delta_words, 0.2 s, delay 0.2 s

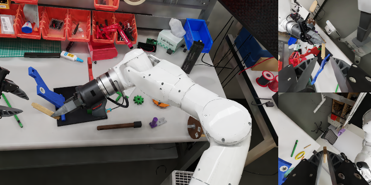R -138 641 375, -81 39 -44, -1 -75 -66, 9. L -221 596 365, 61 75 26, -40 58 -71, 34. Camera 858, 15 79 60, 98 -18 0

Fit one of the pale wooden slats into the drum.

R up 1 tipaway 0 close 9 L right 16 down 5 near 1 cw 2 tipright 2 close 1
